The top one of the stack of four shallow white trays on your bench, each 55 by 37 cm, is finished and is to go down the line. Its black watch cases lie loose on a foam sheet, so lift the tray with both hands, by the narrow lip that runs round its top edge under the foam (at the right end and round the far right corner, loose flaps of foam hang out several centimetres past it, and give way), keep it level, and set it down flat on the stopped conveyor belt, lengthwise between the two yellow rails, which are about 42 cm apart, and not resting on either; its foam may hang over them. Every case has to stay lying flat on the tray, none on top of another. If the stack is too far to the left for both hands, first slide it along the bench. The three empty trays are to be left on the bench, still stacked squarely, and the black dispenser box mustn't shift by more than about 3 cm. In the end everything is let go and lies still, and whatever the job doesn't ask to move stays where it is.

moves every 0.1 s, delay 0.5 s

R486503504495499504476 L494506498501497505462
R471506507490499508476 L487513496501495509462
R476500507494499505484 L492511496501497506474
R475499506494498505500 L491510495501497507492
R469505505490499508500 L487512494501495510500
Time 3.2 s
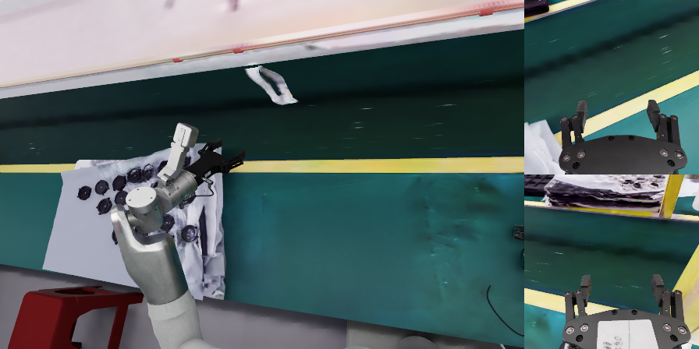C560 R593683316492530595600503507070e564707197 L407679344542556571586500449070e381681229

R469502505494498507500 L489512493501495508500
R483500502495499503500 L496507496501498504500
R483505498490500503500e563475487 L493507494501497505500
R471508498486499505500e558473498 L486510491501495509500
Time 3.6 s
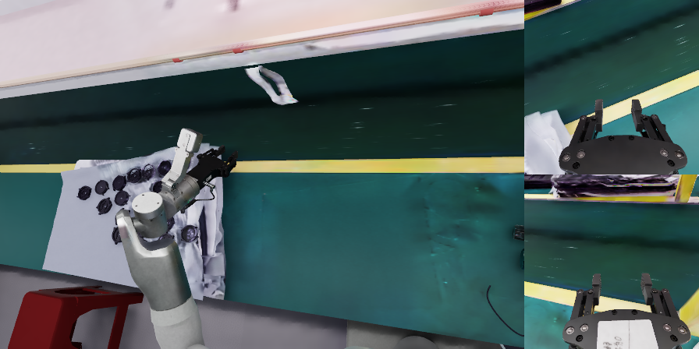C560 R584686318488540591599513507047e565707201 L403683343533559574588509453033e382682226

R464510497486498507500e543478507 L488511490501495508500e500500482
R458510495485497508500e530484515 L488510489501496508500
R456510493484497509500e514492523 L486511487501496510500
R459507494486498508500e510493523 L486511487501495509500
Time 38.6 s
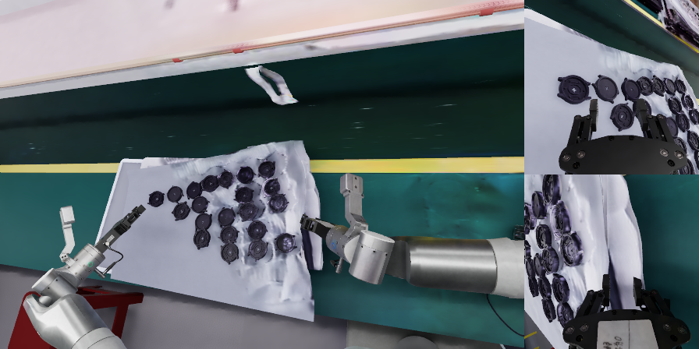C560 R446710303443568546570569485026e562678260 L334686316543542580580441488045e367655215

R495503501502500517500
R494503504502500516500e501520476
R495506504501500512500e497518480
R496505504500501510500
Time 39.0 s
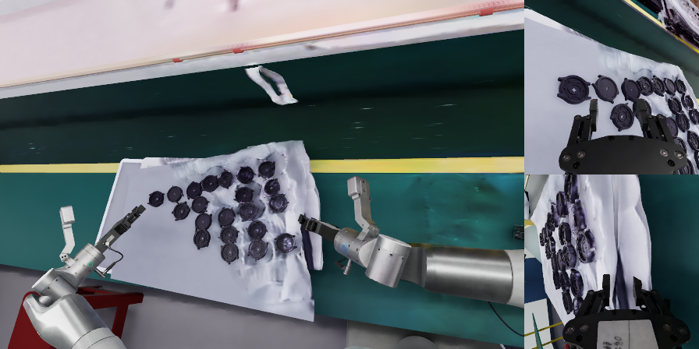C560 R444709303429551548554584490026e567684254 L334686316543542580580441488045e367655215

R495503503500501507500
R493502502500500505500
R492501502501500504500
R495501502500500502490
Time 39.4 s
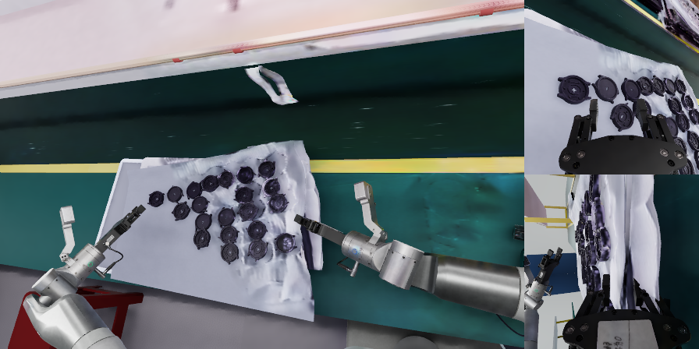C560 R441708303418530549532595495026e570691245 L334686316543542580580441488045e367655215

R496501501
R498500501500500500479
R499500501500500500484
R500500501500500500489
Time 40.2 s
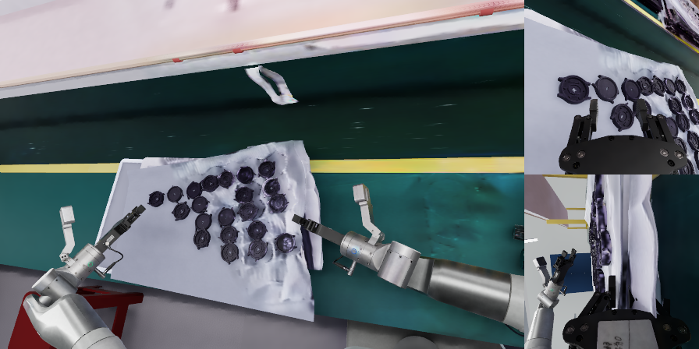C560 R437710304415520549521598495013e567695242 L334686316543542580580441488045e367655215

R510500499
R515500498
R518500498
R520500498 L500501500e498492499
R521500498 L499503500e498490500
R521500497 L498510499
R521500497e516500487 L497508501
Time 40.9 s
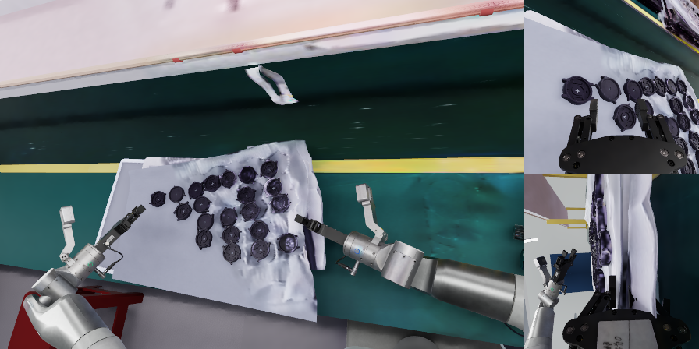C560 R440710304415520549521598495013e569694241 L334686316543542580580441488045e367655215

R521500498e516500486 L497509502
R521500498 L497510502
R521500498 L496511502
R521500498 L496511502e498492513
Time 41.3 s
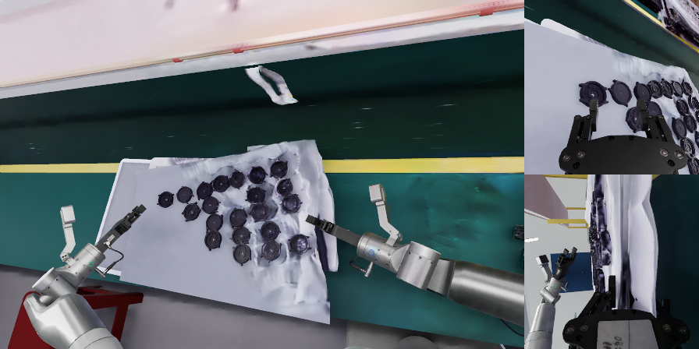C560 R447710303415520549521598495013e576693238 L334687316544542580580441487045e367653215

R521500498 L496511503e498491513
R519500498 L495514500
R514500499 L496508500
R511501499 L497504502501500500500
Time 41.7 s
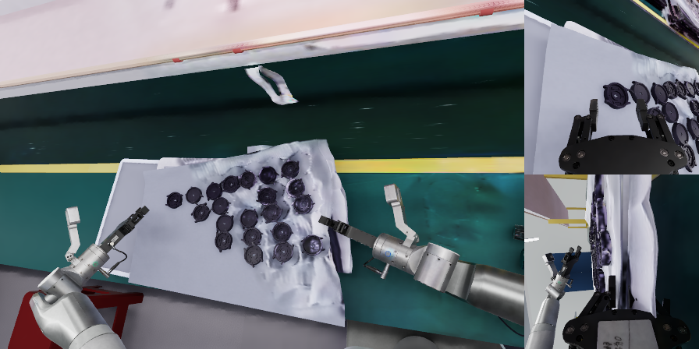C560 R454709301415520549521598495013e581692234 L333691316544543579580441488045e367652217

R511501499 L497502502
R510500499 L497502502
R508500500 L498501502
R507501500 L498500501
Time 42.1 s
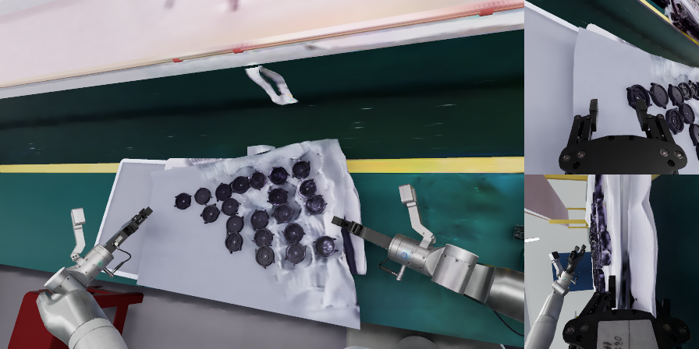C560 R462709300415520549521598495013e588690231 L332696317544543579580441488045e366650221

R508501499e504501492 L498500500
R508501499e504500492 L498501501
R507501500 L498500501e499492505
R504501500 L498499501e499492504
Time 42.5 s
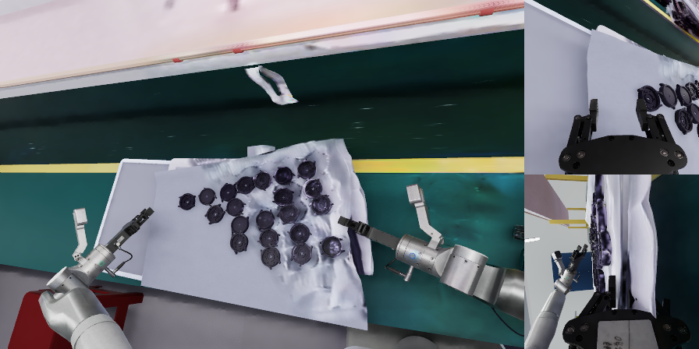C560 R465709300415520549520598495013e591689229 L331698317544543579580441487045e366651224

R503501500 L497504497
R502501500 L498500499
L498498500
L498498500
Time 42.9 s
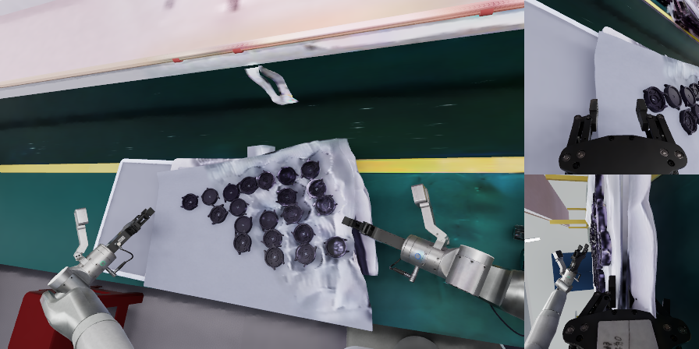C560 R467709299415520549520598495013e592688227 L331699317544543579580441487045e366651224

hold
hold
hold
hold
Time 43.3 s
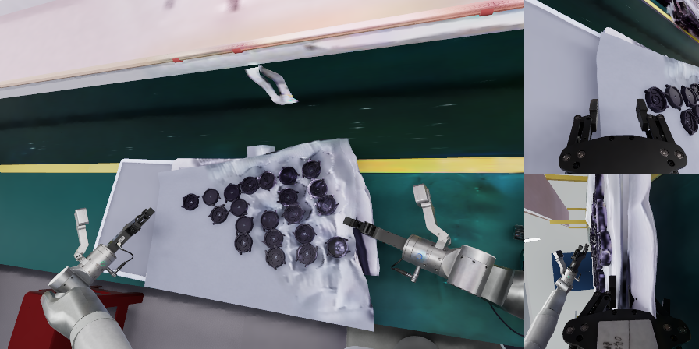C560 R468709299415520549520598495013e592688227 L331699317544542579580441487045e366649225

R501498500500501496514 L503506499
R501495500500502493514 L506511498
R498493500500503489511 L509514496
R495494498500504485500 L509514496500500498500
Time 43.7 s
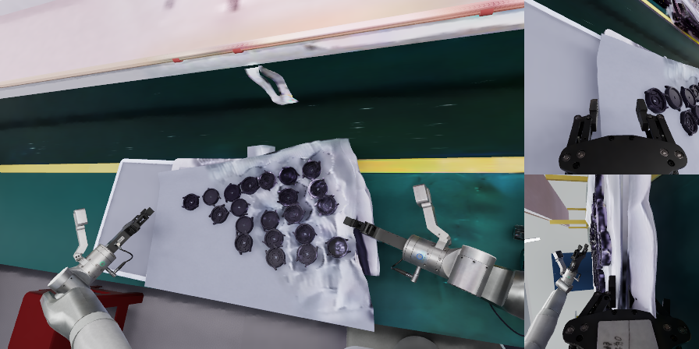C560 R468709299415520549520598495013e593688227 L331699317544542580580441487045e366649225

R492493496500503485500 L509514497
R492493496500502486500 L508512498
R493494497501501491500 L506507499
R491492496502501492509e485504512 L505505499
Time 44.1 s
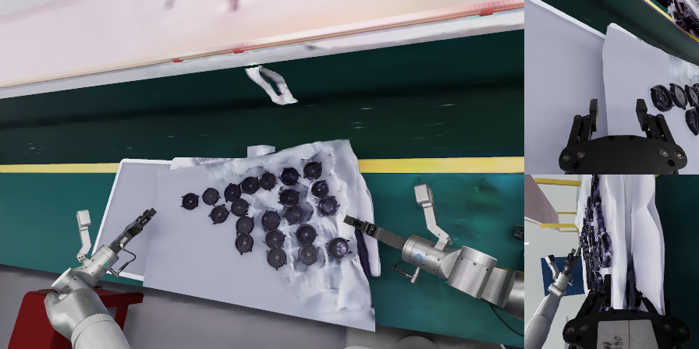C560 R469710300418526551526596494023e593688227 L332701317543542580580442487045e366649224

R493495497501502490509e482504514 L505505500
R490491496500501491506 L505506499
R493494498501500495500 L503503500
R492495498502500494500 L503503500
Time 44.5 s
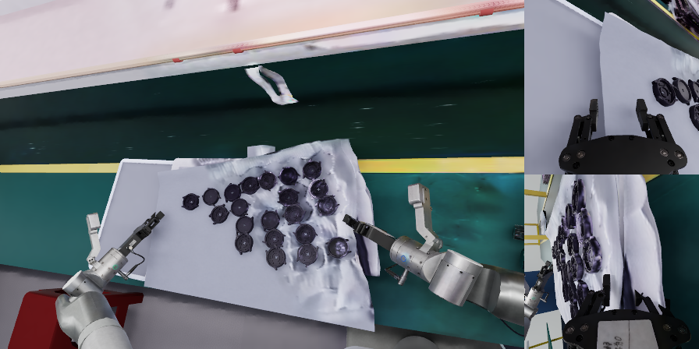C560 R470710300431546556549586489025e588687235 L335706316544541580579440487045e366651221

R495500497501502488500 L504504500
R493497497501501490500 L504504499
R493497498501500491500 L503503500
R495500500501501489500 L503502500
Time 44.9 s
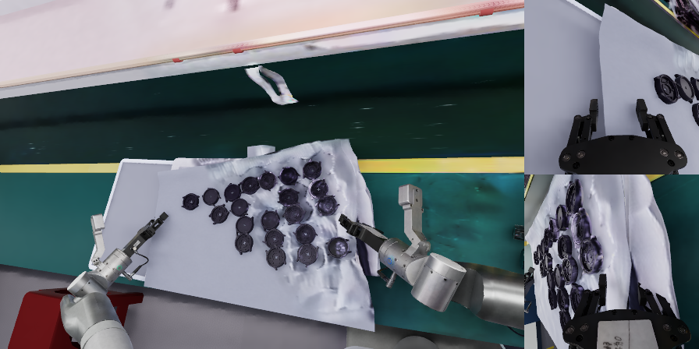C560 R469709300441555559560579487034e582688240 L336708316544541580579440487045e367652220

R494498499501500493467 L502501500500500500460
R494498499501499498467 L502501499500500500460
R497501499500499500475 L500502499499500500465
R497500499500499500474 L501502499499500500465e499497503
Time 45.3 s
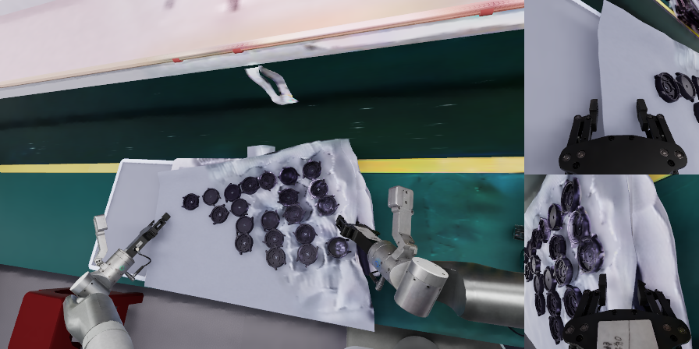C560 R468709299451563561571569485034e576687246 L337710316544541580579440487045e367653219

R497500498500499500474 L501502499499501500465
R498500498 L501503499
R498500498 L501502499
R498500498 L501502499
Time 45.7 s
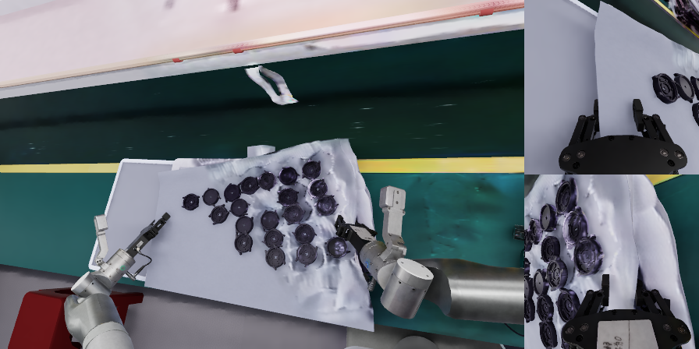C560 R468709300457566562576564485027e572685251 L338709316544541580579440487036e367653219

R498500499 L501502499
R498500499 L501502499
R498500499 L501502499
R498500499 L501502499
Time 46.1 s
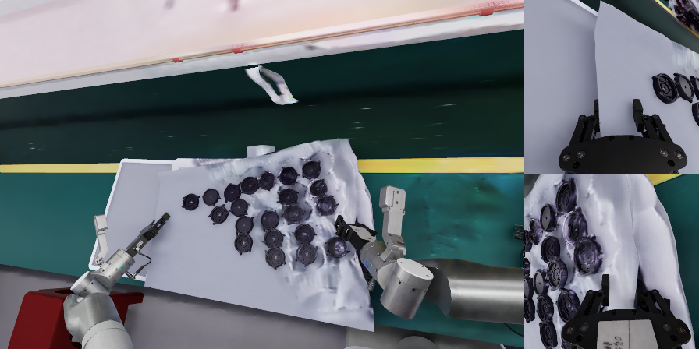C560 R468709300457566562576564485027e572685251 L338709316544541580579440487035e366652220

R498500499 L501502499
R497497499500499500504 L501497499500500500504
R497493499 L502493499
R497487499 L503488500
R496482500 L503482501501500500500
R496481500502499502500e501485513 L504481501
R495482499502499503500e502482514 L504483501
R496486500502499502500 L505489502
R496491500 L505494502
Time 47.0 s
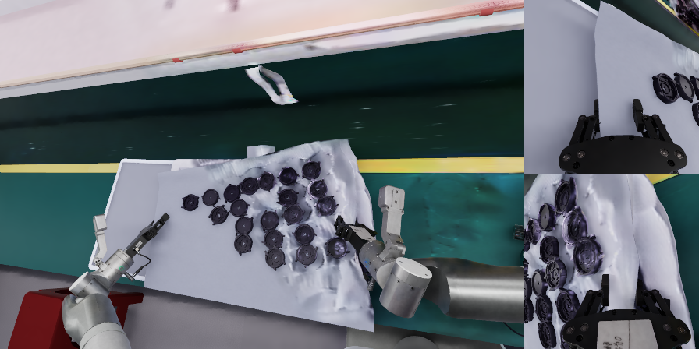C560 R467709299458567561576563484027e572684252 L337708315544542579580441488035e366651218

R496494499 L505497502
R496494499 L505496502
R496494499 L505496502
R496494499 L505496502
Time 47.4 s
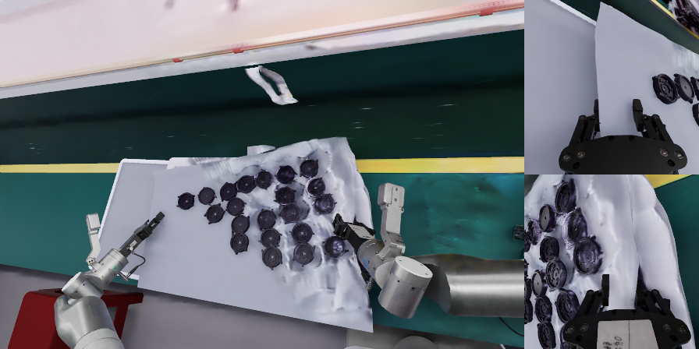C560 R467704300457567561576563484027e572680255 L337703315543542580580441488035e366649214

R496494499 L505497502
R496494499 L505497502
R504494505502499501500 L513497507
R511494510503500501500 L521496513
R520493516503500501500 L529495519
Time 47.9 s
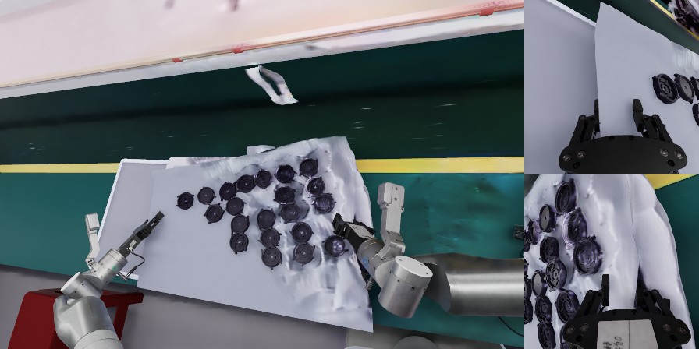C560 R467704300457567561576563484027e572680256 L337703315542543580580442488035e366649214

R525493519503500501500e528485495 L534495521
R517493514503501501500e520484499 L527495515
R517492515504501501500 L527495516
R521494518503500501500 L532496520500502499500
R526494521503500501500 L537494522
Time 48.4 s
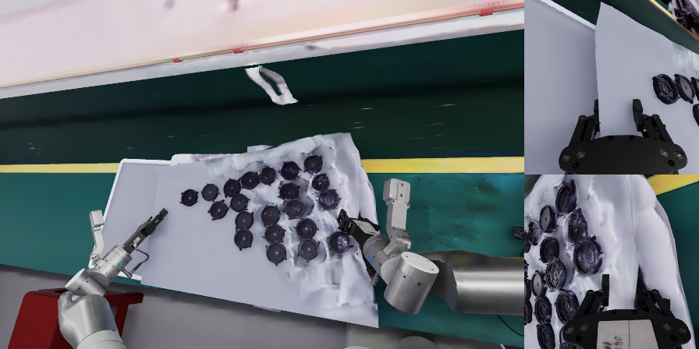C560 R471704302458566562576563484027e575679255 L341703318542543580580442489035e366650212

R526493522504501501500 L537494522
R527493523504501501500 L538496522
R526494522503501501500 L538496522
R527493523503501501500 L538495523
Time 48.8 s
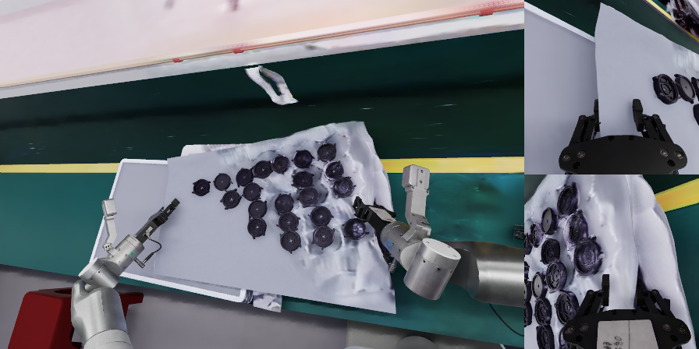C560 R481704309459565564576563484027e584674252 L350703324542543580581442489035e367651210

R527493524504501501500 L538495523e500504509
R526493524504502500500 L538495522e500503510
R526493524503502500500 L538495522
R526493524503501501500 L538494523
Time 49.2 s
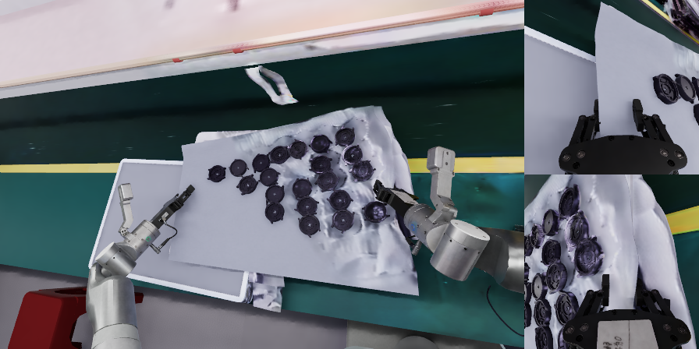C560 R491704316460563566576563485027e592671248 L361703331542544580581442490035e367652211

R525493523504501501500 L538495522
R525494523504501500500 L538495522
R525494524503501500500 L538496522
R524494524503501501500e504501494 L537496522500502499500
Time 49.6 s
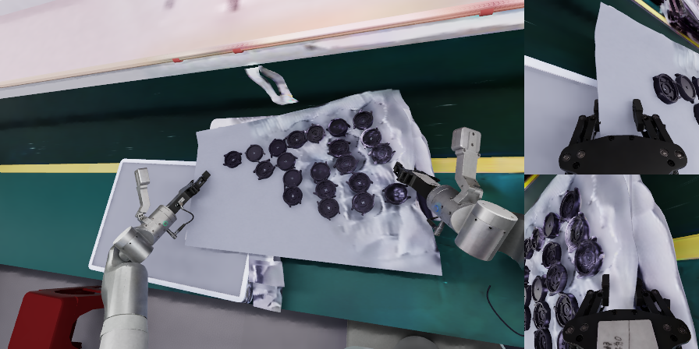C560 R504704326462561569576563485027e599668243 L374703341542544580581442490035e367653215

R523494524504501501500e502503494 L537497521
R522496523503501501500 L537503518497504502500e513457547
R523496523503501500500 L538508516497504501500
R522493524504501501500 L538504519498503500500
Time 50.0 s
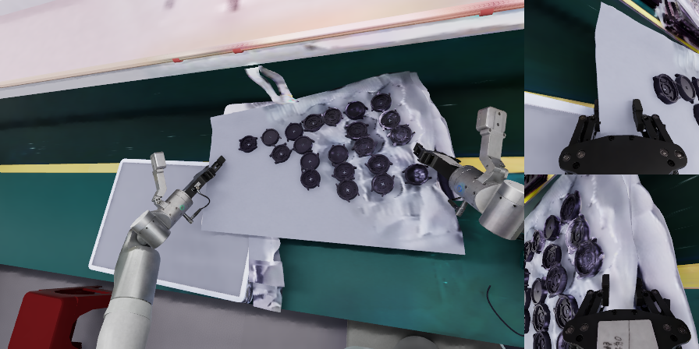C560 R516704336464559572576563485027e603666239 L385703351542543580581442489035e366646224

R521492526504500501500 L538502521
R520492525504500501500 L537501522e511503524
R519491526504501500500 L536501522e510508522
R518491527504501500500 L535500523
